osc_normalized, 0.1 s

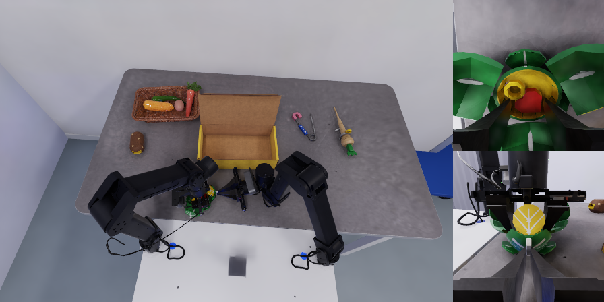R 192 79 40, -26 96 -7, 97 26 -1, 6. L 174 141 21, 2 -11 -99, 98 20 0, 40. Camera -160 45 957, 50 2 -86, 7 -100 2

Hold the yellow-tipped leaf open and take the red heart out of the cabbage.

[0.000, 0.000, 0.000, 0.002, 0.003, 0.003, 1.00, -0.006, 0.006, -0.007, 0.010, 0.003, -0.002, 0.21]
